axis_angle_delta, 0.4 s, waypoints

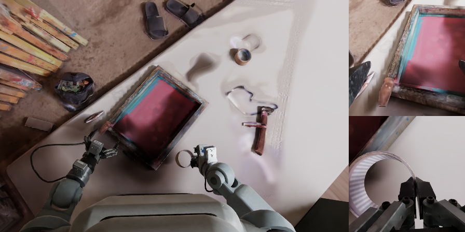R 214 -171 120, 29 16 -94, 13 -98 -13, 4. L 310 210 212, 79 -33 -52, -42 -90 -8, 101. Camera 146 3 1181, 24 -8 -97, -1 -100 8

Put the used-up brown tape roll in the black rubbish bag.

right position: 8.9 13.9 2.3; rotation: 0.96 -0.03 -0.27 12.0; gripper: 0.0
left position: 1.1 -0.3 -0.5; rotation: 0.15 -0.35 -0.92 20.5
